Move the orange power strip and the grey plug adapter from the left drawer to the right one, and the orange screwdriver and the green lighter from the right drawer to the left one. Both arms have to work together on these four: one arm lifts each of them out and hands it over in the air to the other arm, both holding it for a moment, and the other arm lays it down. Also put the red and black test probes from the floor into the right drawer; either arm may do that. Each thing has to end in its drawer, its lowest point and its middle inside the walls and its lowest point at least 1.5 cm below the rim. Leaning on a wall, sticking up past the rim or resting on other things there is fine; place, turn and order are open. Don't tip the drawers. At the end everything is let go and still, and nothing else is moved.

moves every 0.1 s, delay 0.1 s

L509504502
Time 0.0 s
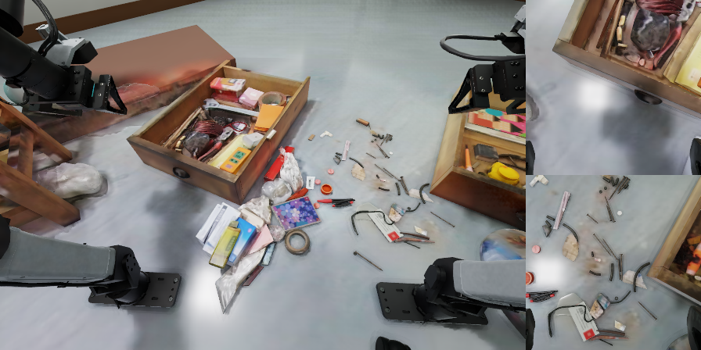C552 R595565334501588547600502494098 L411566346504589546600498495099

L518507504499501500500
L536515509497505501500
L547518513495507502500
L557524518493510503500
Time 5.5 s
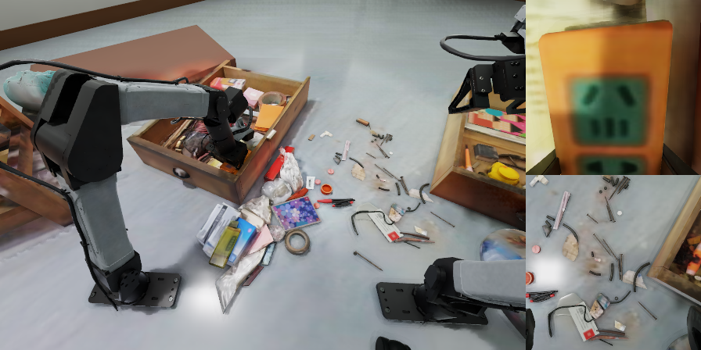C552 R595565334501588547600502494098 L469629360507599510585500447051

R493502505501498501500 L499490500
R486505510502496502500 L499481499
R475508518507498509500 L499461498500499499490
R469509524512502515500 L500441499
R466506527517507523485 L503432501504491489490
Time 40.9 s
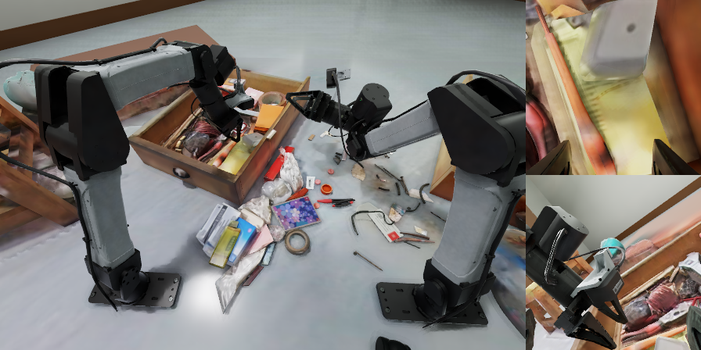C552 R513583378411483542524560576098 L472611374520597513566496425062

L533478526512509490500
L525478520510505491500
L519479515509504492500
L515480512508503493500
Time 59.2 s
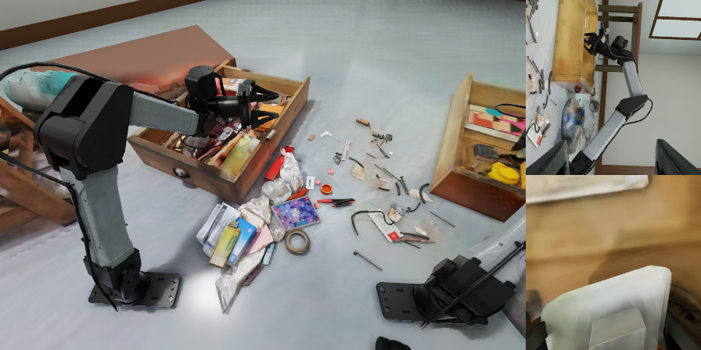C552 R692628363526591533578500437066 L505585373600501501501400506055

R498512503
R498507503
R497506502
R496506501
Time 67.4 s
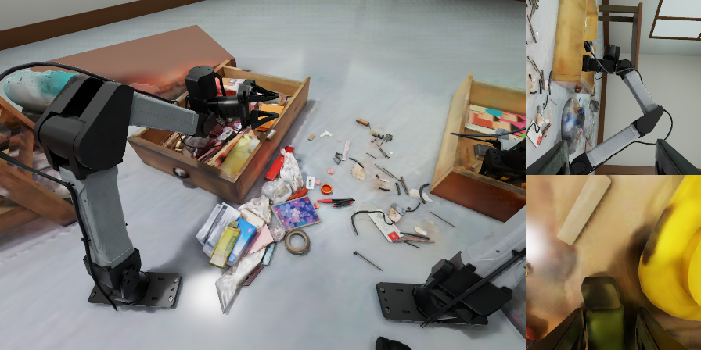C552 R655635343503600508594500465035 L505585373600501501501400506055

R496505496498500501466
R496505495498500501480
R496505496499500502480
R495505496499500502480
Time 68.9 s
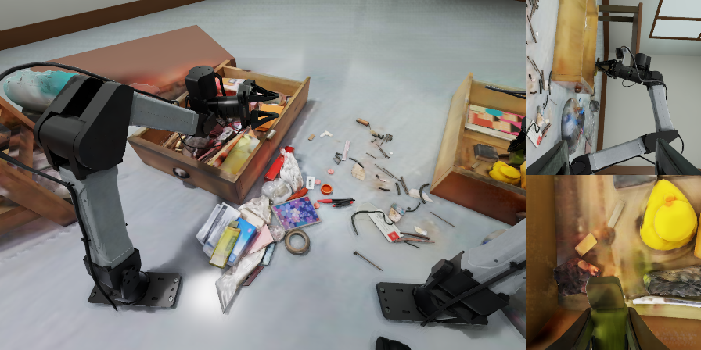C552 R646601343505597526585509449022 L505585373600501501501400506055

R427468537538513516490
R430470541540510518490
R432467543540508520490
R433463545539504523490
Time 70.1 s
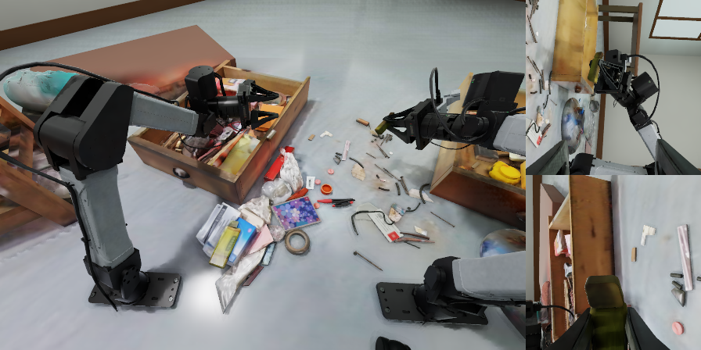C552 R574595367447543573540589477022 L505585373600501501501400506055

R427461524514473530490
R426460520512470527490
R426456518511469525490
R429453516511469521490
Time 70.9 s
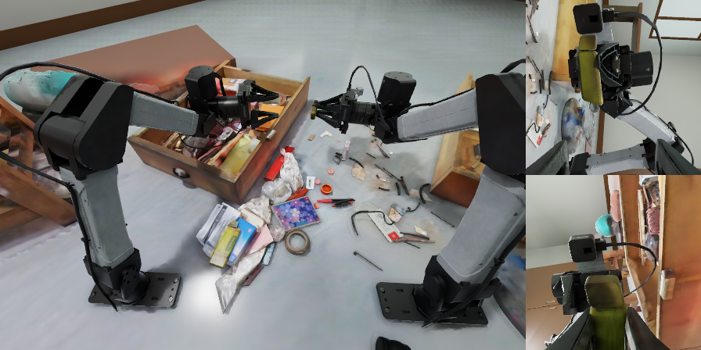C552 R528592379406507533503599487022 L505585373600501501501400506055

R475474501508491503490
R487477501508495502490
R494481501507497502490
R499483502507498502490
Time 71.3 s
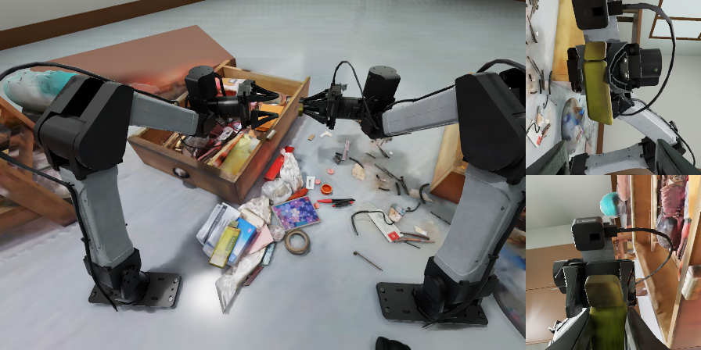C552 R520589379403504524501599488022 L505585373600501501501400506055

R500483503507498502490
R500482502508498502490
R500482502508498501490
R500483502507499501490
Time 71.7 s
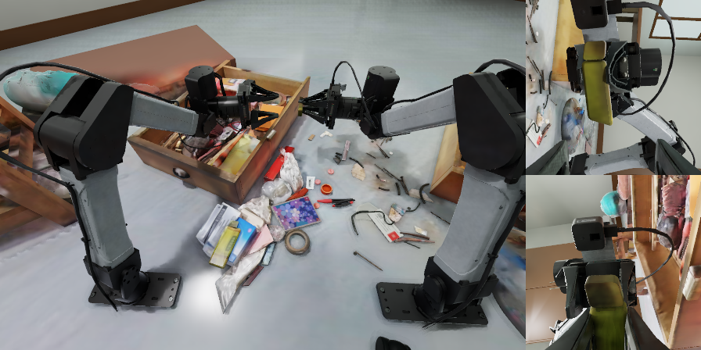C552 R520589379403503524501599489022 L505585373600501501501400506055

R500488501505499501490
R501493500503500500490
R501496500
R501497500
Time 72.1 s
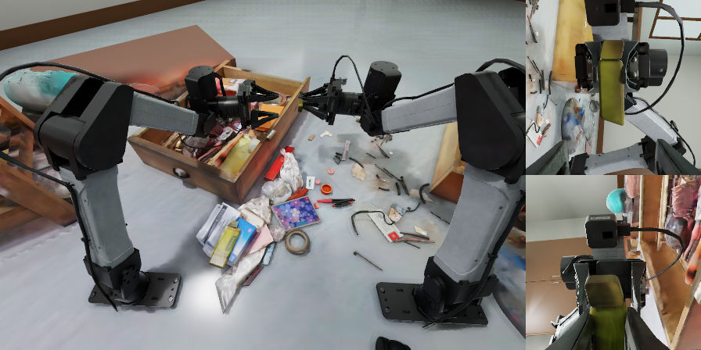C552 R520586380403501523500600494022 L505585373600501501501400506055

R500498500
R500498500
hold
hold
hold
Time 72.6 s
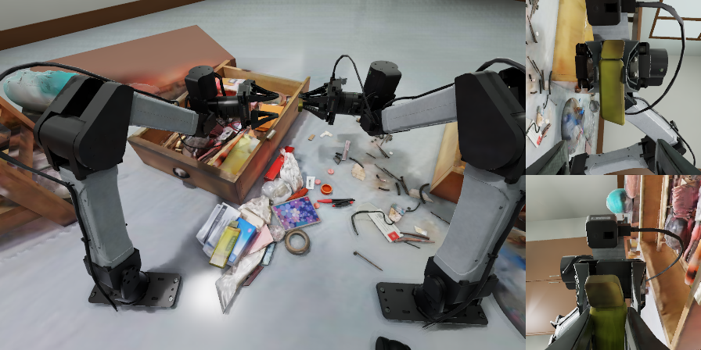C552 R520586380403502523500600494022 L505585373600501501501400506055

R500498500
R500497500
R501497500
R501497500
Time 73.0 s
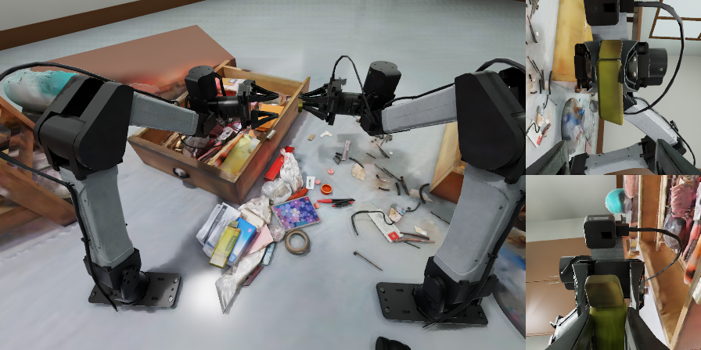C552 R520586380403502523501600493022 L505585373600501501501400506055

R500497500
R500497499
R500497500
hold
hold
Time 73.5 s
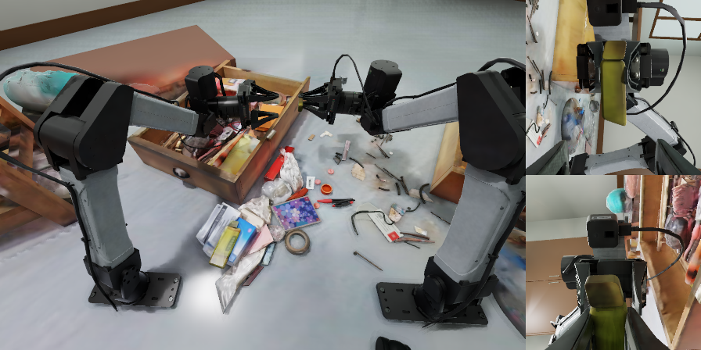C552 R520585380403502523500600494022 L505585373600501501501400506055

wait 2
L508499499
L516499498499500500500
L529498495498501501500
L537498496497500501500
L535496498
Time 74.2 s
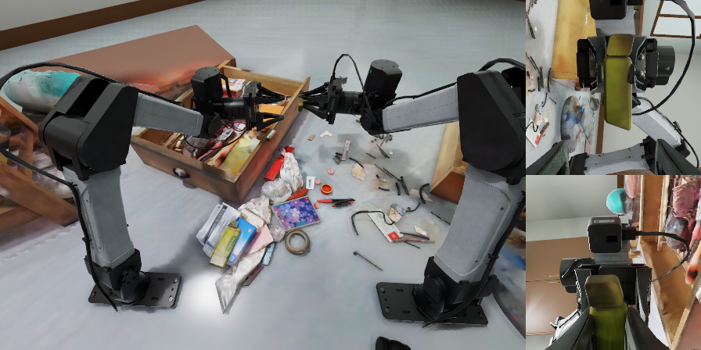C552 R520585380403502523500600494022 L510586371600502499502400507055

L528497501
L520498504
L517497505
L511497505
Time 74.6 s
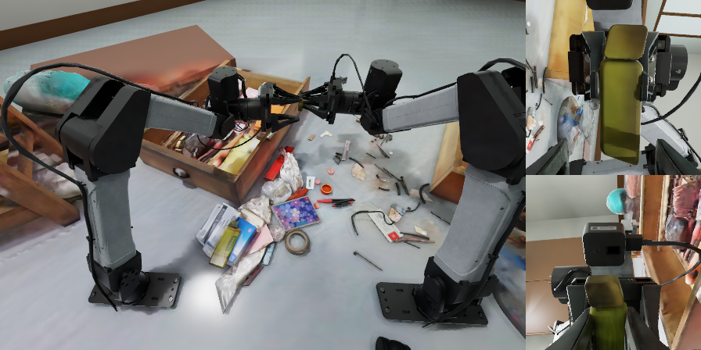C552 R520585380403502523500600494022 L519586370600503499503400508055

L507496504
L503496504
L502496504
L502495504
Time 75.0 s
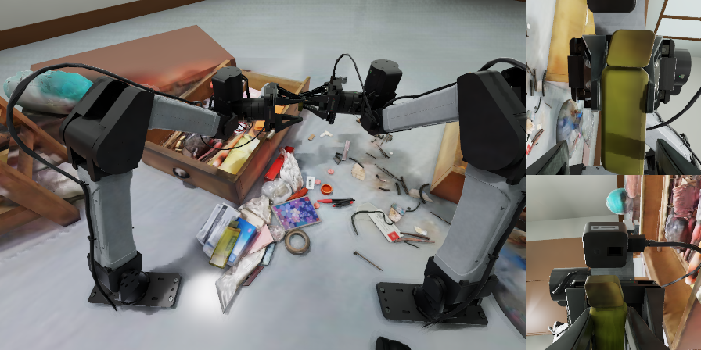C552 R520585380403502523500600494022 L521586370600503500503400509055

L502496503
L501498501
hold
hold
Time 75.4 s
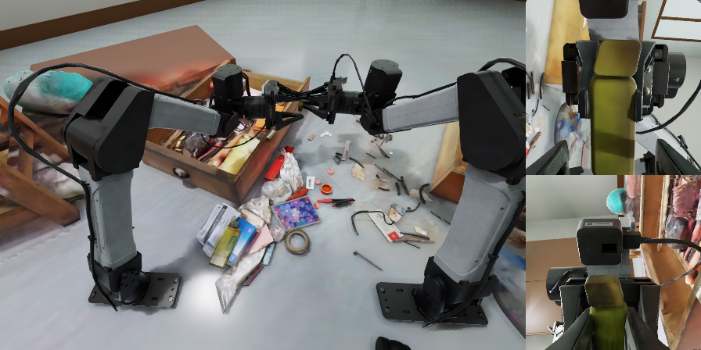C552 R520585380403502523500600494022 L521585371600502500502400508055

L500500500500501500460
L500500500500501500460
L500500500500500500463
L500501500500500500478
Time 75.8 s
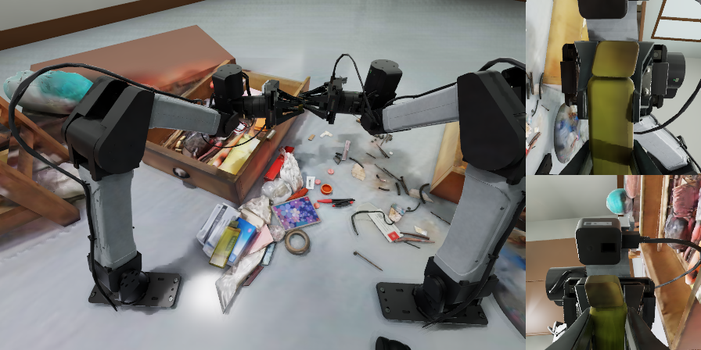C552 R520585380403502523500600494022 L521585371600502500502400508023

L500501500500500500478
L500501499500500500478
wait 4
R500501500500500500520
R500501500500500500520
R500501500500500500517
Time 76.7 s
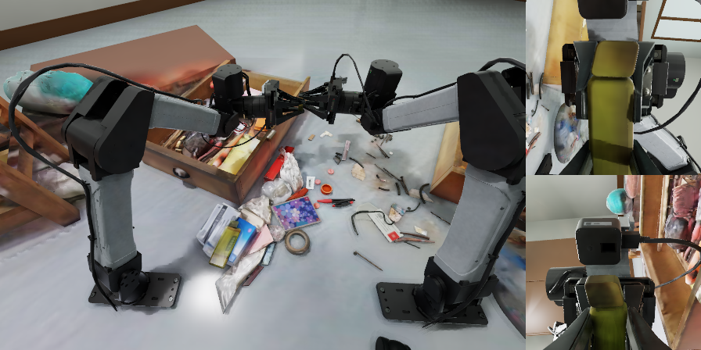C552 R520585380403502523500600494031 L521585371600502500502400508023

hold
hold
hold
R510501498 L491500501
R519501497 L482500502
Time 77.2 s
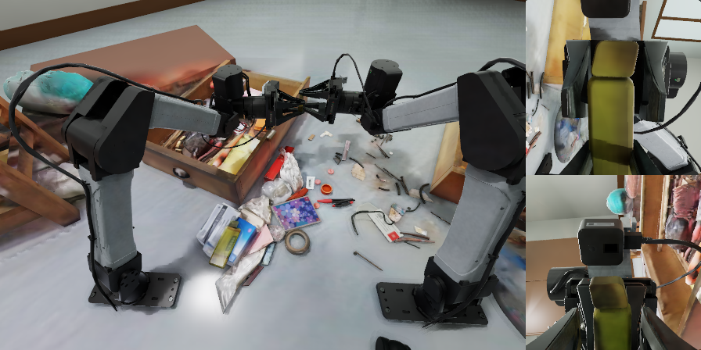C552 R520585380403502523500600494040 L521585371600503500503400509023

R535502494502505499500 L467499505502493503490
R549502490504510497500 L455495507505486506490
R551500483511515491500 L448491508508480514490
R544499478517518484500 L450481507514478519490
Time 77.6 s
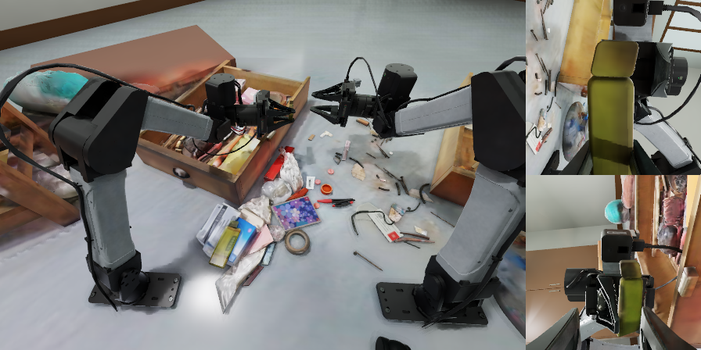C552 R531587379405503530501600494040 L513591371599509507508401513023

R531506473519517477500 L455482503516480526490
R524516472517517472500 L455495500514482531490
R520527471514513467500 L453511499510486537490
R518535470511511463500 L452517498508489540490
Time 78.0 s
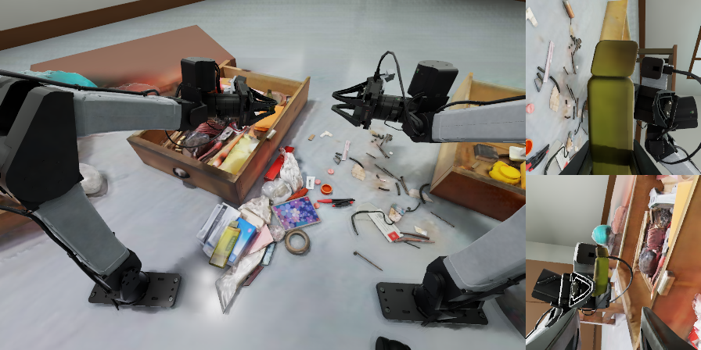C552 R541582370412512547521597515040 L501585371592527527527404503023

R514539468509505461500 L452514495507494541490
R510542465506501459500 L452508491507498541490
R507543463504495459500 L453506488506503541490
R506542461502491459500 L453507487505506541490
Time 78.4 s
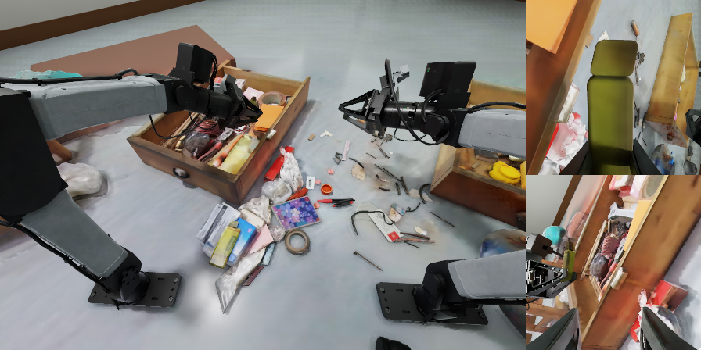C552 R545586363424532556554580527040 L490591371574557535561421501023

R507538462501487459500 L455511486503510541490
R507531463502484460500 L458518486501512541490
R506526463502481461500 L463526486497516540490
R507525462501478463500 L466532486495518540490
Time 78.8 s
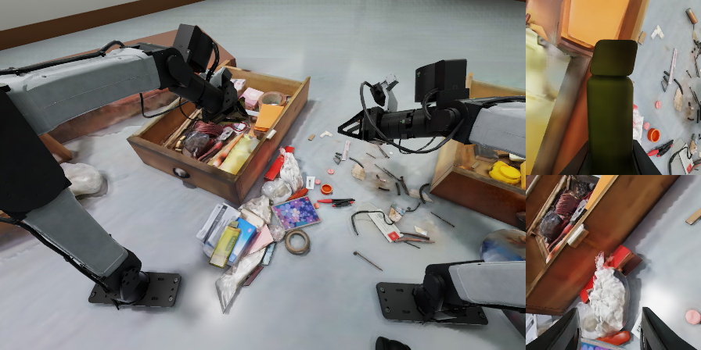C552 R545593354434556551575553538040 L480593370552578533585447492023

R508524463500476464500 L472530487494522538490
R509524463499474465500 L476527487494524536490
R508525464497472467500 L480527490493526534490
R508526464496471468500 L482529491492526532490
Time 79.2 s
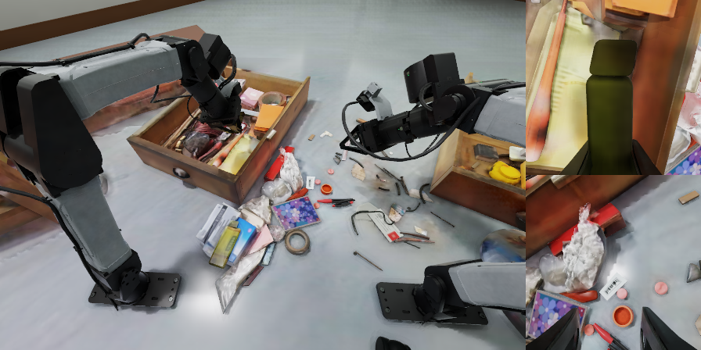C552 R546596346446573541578525558040 L475603369528594521594477475023

R508529467495470469500 L485538493493521525490
R508531468493469470500 L487545494495515518490
R509531470492467472500 L488541495497509511490
R509530472492466473500 L492537499499505507490
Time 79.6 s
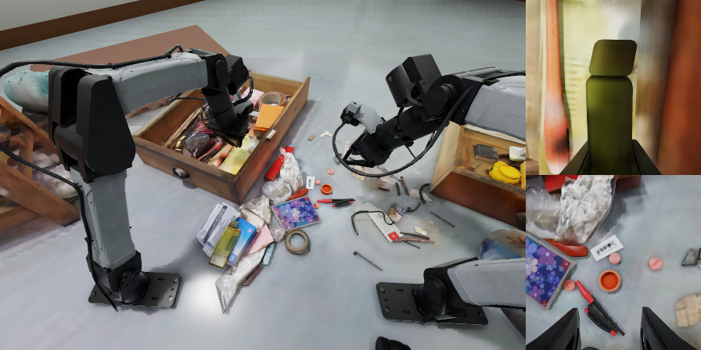C552 R547601339459587528562504579040 L473616368509599511591496458023

R509529473492466474500 L497528503501503503490
R509529474491465475500 L499523505
R509529477491466477500 L499519503
R510529479490467478500 L499517502
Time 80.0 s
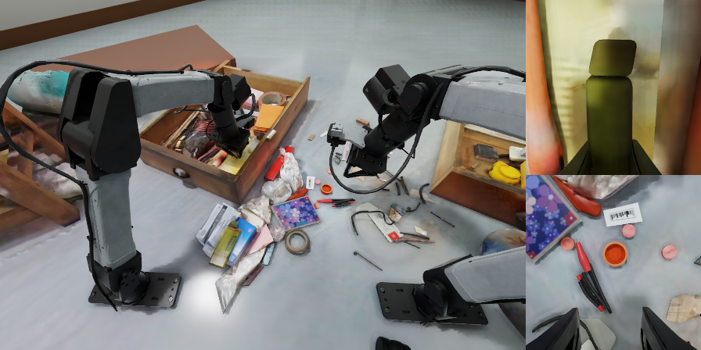C552 R547608336473595515533494594040 L472626368507599510590498456023

R509530481490471481500 L498511501
R509530482490474484500 L498505500
R509528484491481488500 L497501499
R508526485492487491500 L496500498
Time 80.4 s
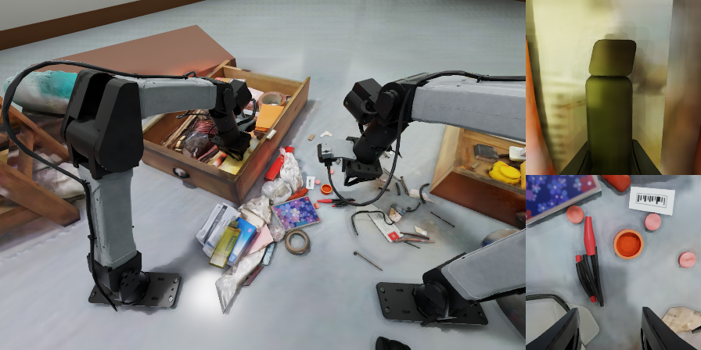C552 R548616334486599507505494600040 L472630369507599512590498456023

R507521484492492493500 L495500497498501502490
R506518483492495495500 L495501496498501503490
R506514483492497496500 L495501496498501502490
R506513483492498496500 L496500496498501502490
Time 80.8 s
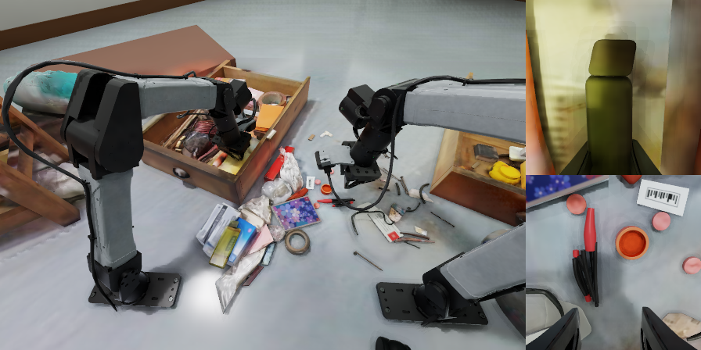C552 R548618335489599506498494600040 L472630369507599512590499455023

R506512483492499496500 L497500496
R506512483491499496500 L497500497
R505510484492499497500 L498500498
R504507487493499497500 L498500498
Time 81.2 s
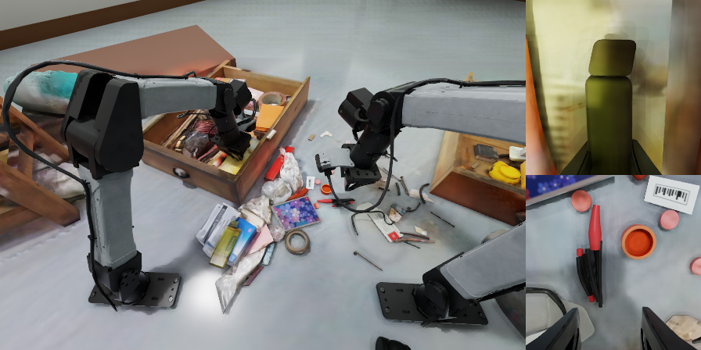C552 R549620333490599504497496600040 L472630369507599512589499455023

R503503491496499498500 L498500498
R501500495
R501500498
hold
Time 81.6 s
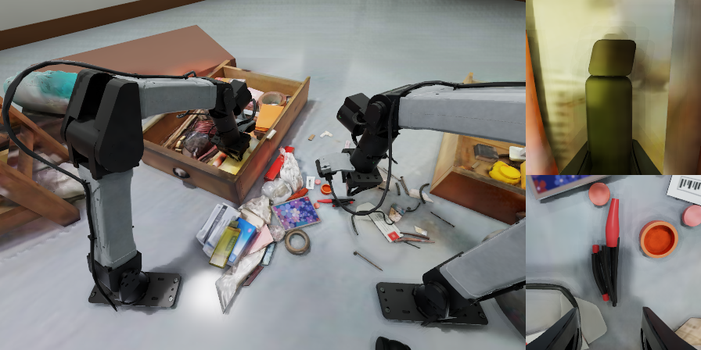C552 R549621331492600499496501600040 L472630369506599511589500455023

hold
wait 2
R498507499 L501500501500499500514
R497515497 L501500501500499500512
R496526497 L501492501500500500511
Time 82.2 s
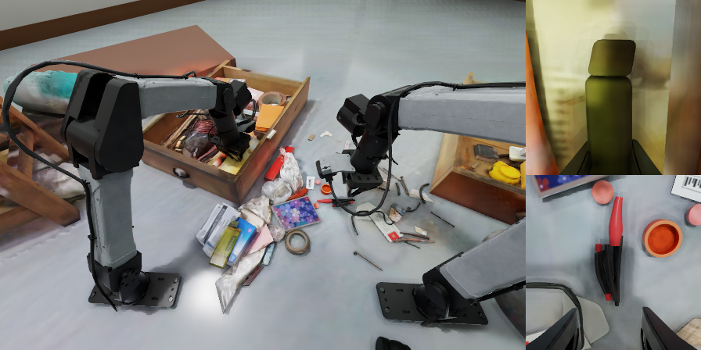C552 R550622329493600498495502600040 L472630368506599510589500455029

R494532501 L501484502
R494531506503501502500 L501467502
R493526510504502502500 L501454502
R493520512505502503500 L501440501506499496500
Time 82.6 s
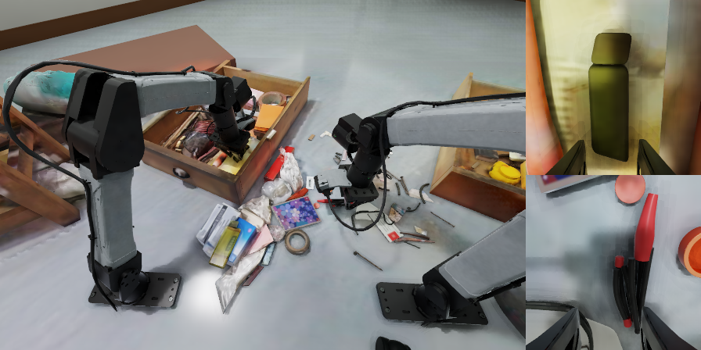C552 R550632326495600494494506600040 L471625368505600508589500454034

R493518512505502503500 L499431498510499495500
R494517510504502502500 L497427496513499493500
R495516508504502502500 L498422498516500492500
R495515506503502502500 L500430500516500492540
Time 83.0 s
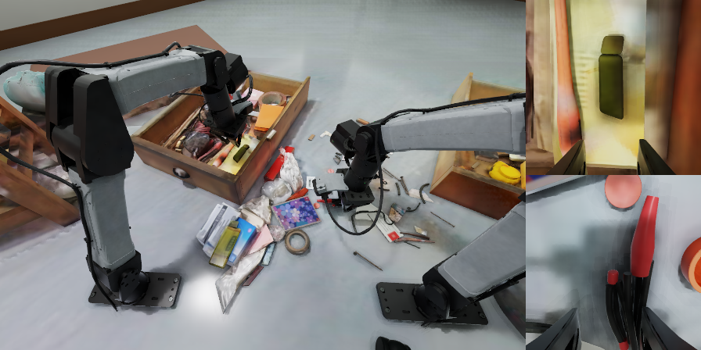C552 R549636327494600496494504600040 L471610368508599514589500455034

R495515506503502502500 L501441501514500493540
R496515506502502502500 L501456500510500495540
R496515506 L501465500507500496526
R495515506 L501472500506500497518
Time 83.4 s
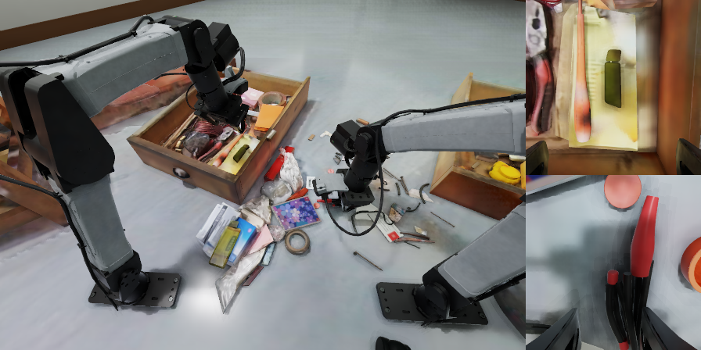C552 R549636327494600496494503600040 L471596368512597523589500455087

R495515506 L502477500506500497505
R496515506 L502482501506500497500
R495515506 L502483501506500497500
R495515506 L503483502506500497500
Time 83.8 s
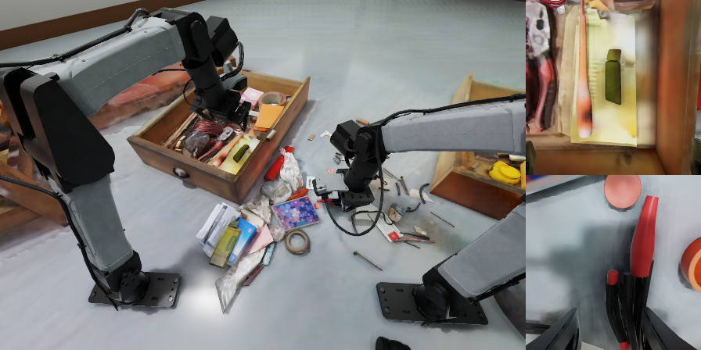C552 R549636327494600496494503600040 L471594368512596523589500455098

R496515506 L503483502506500497500
R496515506 L503484502506500497500
R496515506 L502486502505500497500
R495515506 L502491503504499497500
R496515506 L502497504
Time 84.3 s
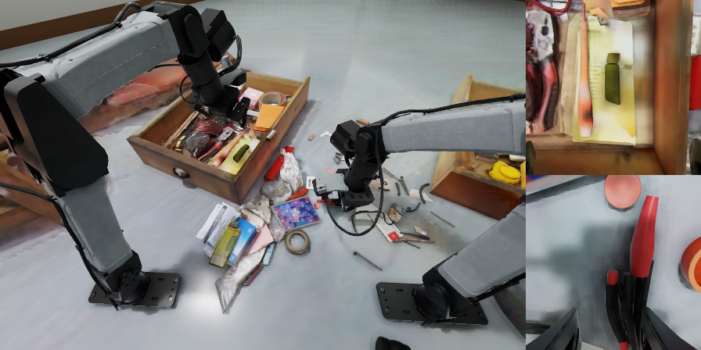C552 R549636327494600496494503600040 L471590367514595527589500454098

R496515506 L502502503
R495515506 L501503502
R495515506 L500504501
R496515506 L500504500
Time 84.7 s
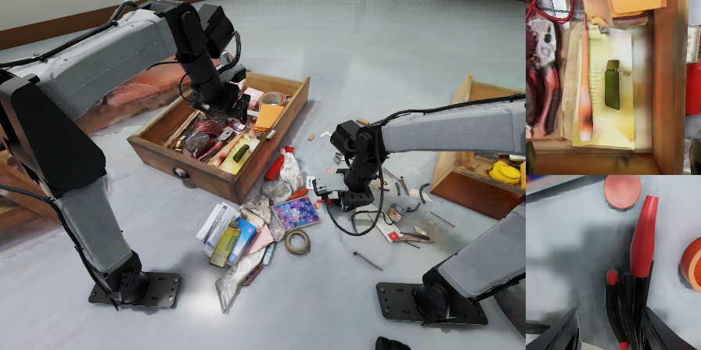C552 R549636327494600496494503600040 L471589368515594530589500455098

R496515506 L499504499
R496515506 L499504499
R495515506 L499504499
R496515506 L499504499
R496515506 L500503499
R495515506 L500502500
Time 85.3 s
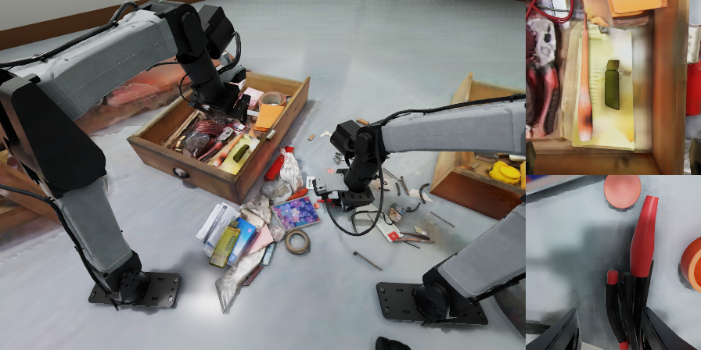C552 R549636327494600496494503600040 L471589368515594529589500455098

R496515506
R496515506
R497505504502502502500
R499496502502503502500
R499494505502503502500
R497492509502503502500
R496492510502503502500
R496492511503503502500
R496493510502503502500
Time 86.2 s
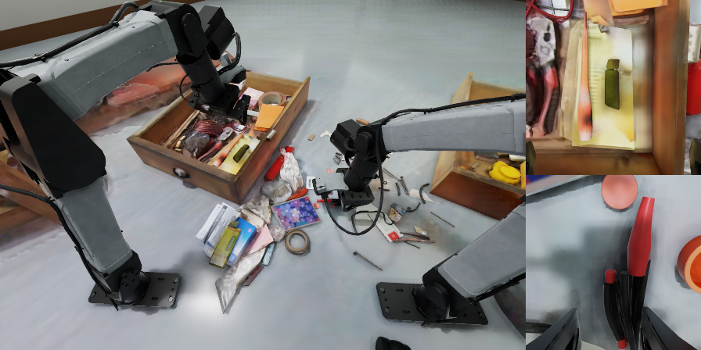C552 R549636327494600497495503600040 L471589368515594529589500455098

R497495509502502502500
R497495508502502501500
R497495508502502501500
R497495508502502501500
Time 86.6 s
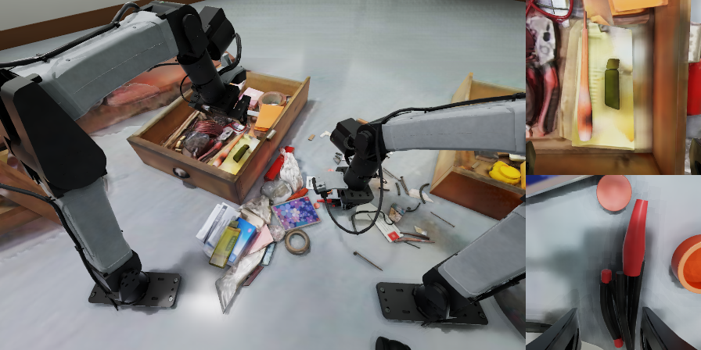C552 R549635328493600497495502600040 L471590368515595529589500455098

R498496508502502501500
R498497506
R499498504
R499499502
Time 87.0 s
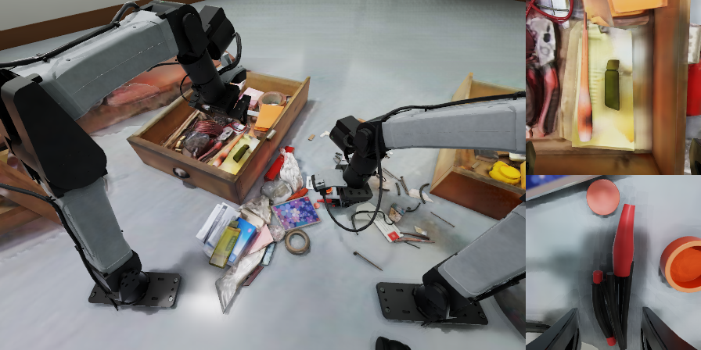C552 R548635329493600499496501600040 L472590368515595529589500455098

R500499502
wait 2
R500503500
R500506500
R500509500
R500512500
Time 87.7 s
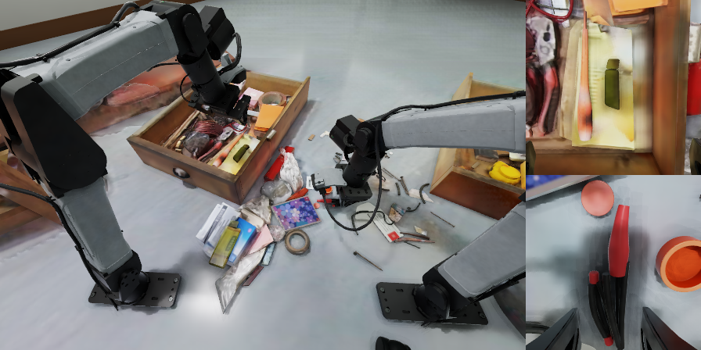C552 R548635330493600499496501600040 L471590368515595529589500455098

R500513499
R501514497
R501513497
R501512497
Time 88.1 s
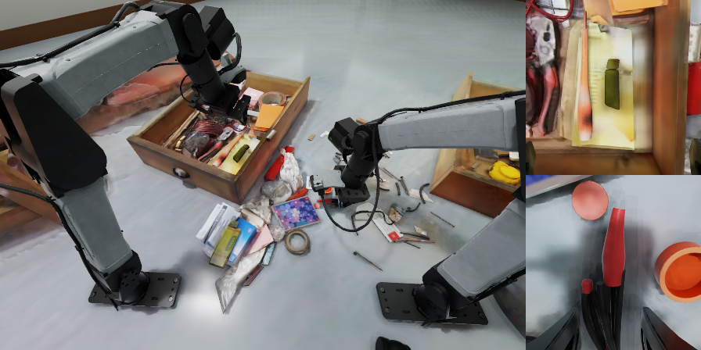C552 R548637330493600499496500600040 L471590368515595529589500455098

R501510497
R501507497
R501506496
R502505496
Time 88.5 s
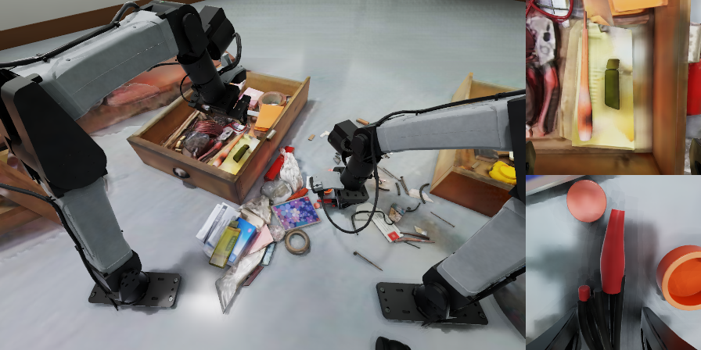C552 R548638331492600500496500600040 L471590368515595529589500455098

R502505496
R502505495
R501504496
R501504497
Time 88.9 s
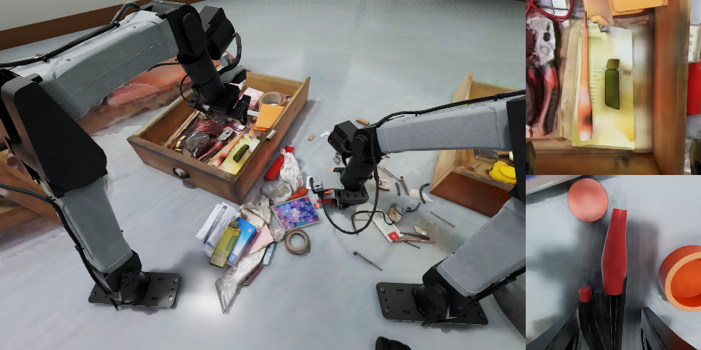C552 R548639330492600500496500600040 L471590368515595529589500455098

R501504497
R501504497499500500460
R501504497499500500460
R502504496499500500476
R502504496499500500476
